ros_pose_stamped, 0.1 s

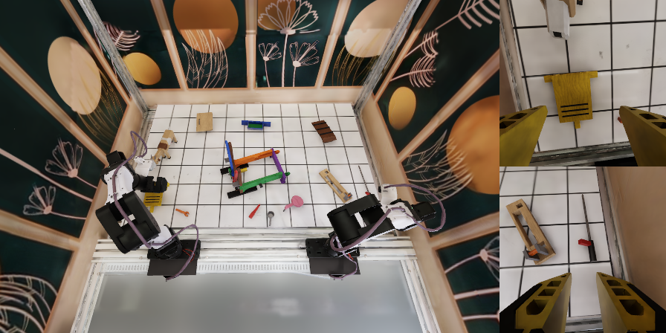R 154 -488 69, 64 -6 -77, -7 -100 3, 31. L 237 416 89, 30 -8 -95, -8 -100 6, 92. Camera -182 3 951, 51 1 -86, -1 -100 -1
right_pose: {position: {x: 0.1545, y: -0.4882, z: 0.0688}, orientation: {x: 0.940, y: -0.027, z: 0.340, w: 0.023}}
right_gripper: {position: 0.0308}
left_pose: {position: {x: 0.2370, y: 0.4155, z: 0.0886}, orientation: {x: 0.987, y: -0.035, z: 0.154, w: 0.035}}
left_gripper: {position: 0.0925}

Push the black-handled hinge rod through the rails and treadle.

right_pose: {position: {x: 0.1574, y: -0.5078, z: 0.0458}, orientation: {x: 0.930, y: -0.031, z: 0.364, w: 0.038}}
right_gripper: {position: 0.0302}
left_pose: {position: {x: 0.2331, y: 0.4321, z: 0.0593}, orientation: {x: 0.988, y: 0.003, z: 0.154, w: 0.003}}
left_gripper: {position: 0.0930}
